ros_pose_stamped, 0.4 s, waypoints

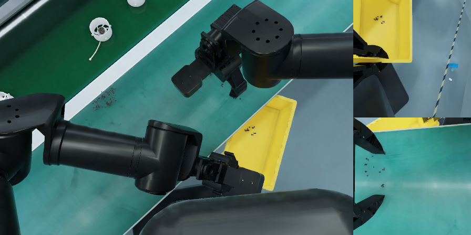R 368 -112 -2, -12 -8 -99, 83 54 -14, 94. L 115 -135 -66, -24 -57 -79, -89 46 -6, 4. Camera 161 31 755, 17 -3 -99, -16 -99 0
right_pose: {position: {x: 0.3680, y: -0.1117, z: -0.0023}, orientation: {x: -0.477, y: -0.876, z: 0.063, w: 0.035}}
right_gripper: {position: 0.0944}
left_pose: {position: {x: 0.1150, y: -0.1353, z: -0.0655}, orientation: {x: 0.485, y: -0.812, z: 0.193, w: 0.262}}
left_gripper: {position: 0.0042}

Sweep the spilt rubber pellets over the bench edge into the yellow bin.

right_pose: {position: {x: 0.3575, y: -0.1178, z: -0.0086}, orientation: {x: -0.477, y: -0.876, z: 0.063, w: 0.036}}
left_pose: {position: {x: 0.1145, y: -0.1364, z: -0.0642}, orientation: {x: 0.484, y: -0.811, z: 0.194, w: 0.263}}
left_gripper: {position: 0.0000}
